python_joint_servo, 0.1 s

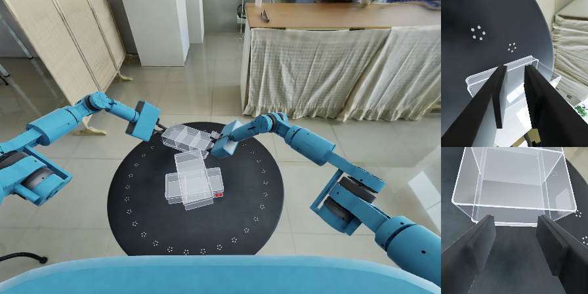R joints 153 -102 30 29 -113 45 -41, 647 31 66, 36 55 -75, 91 -40 14, 42. L joints -142 -80 133 -35 113 -52 117, 733 251 74, 35 -47 -81, 77 -34 53, 16. Torso joints 212. Base. Head 0 50. Camera 64 -3 730, 66 0 -75, 0 -100 0
right.servo_j([2.677, -1.779, 0.516, 0.505, -1.977, 0.779, -0.723])
right.gripper.move(0.042)
left.servo_j([-2.475, -1.398, 2.320, -0.605, 1.970, -0.905, 2.044])
left.gripper.move(0.016)
torso.move(0.212)
base.move(0.000, 0.000, 0.000)
head.move(0.000, 0.871)

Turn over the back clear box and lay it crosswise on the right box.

right.servo_j([2.679, -1.751, 0.574, 0.529, -1.906, 0.790, -0.851])
left.servo_j([-2.485, -1.381, 2.275, -0.609, 1.903, -0.966, 2.073])
